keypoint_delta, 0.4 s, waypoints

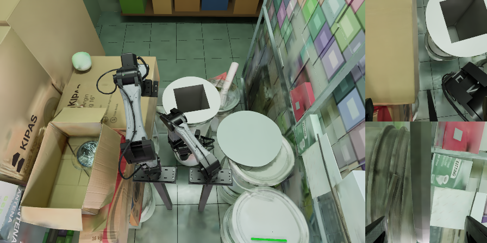R 140 1189 530, 98 -3 18, -5 -99 11, 69. L -186 780 601, 5 89 46, 100 -2 -7, 98. Camera 2060, -2 87 50, 100 2 0

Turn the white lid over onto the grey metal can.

R555502509499485502501516498 L500500500
